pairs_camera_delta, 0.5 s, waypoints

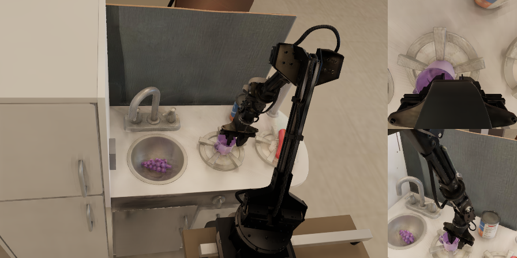R 108 31 912, -23 59 77, 97 9 22, 22. Camera 763, 17 -61 -78

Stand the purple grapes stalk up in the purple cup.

position x=-24 y=-16 z=-41 rotation rx=+9.7 ry=-11.4 rz=-13.2 grip=+30
